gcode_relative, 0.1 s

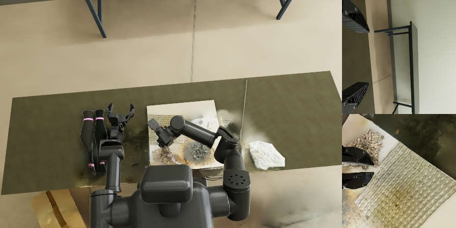R 314 0 65, 0 0 -100, 55 -83 0, 15. L 585 236 138, 95 -14 -28, -15 -99 -2, 105. Camera 54 -21 1411, 32 -2 -95, -11 -99 -2

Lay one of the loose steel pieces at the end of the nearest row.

T1 G91 G1 X0.0 Y0.0 Z0.0 A0.0 B0.0 C0.0 S11.9
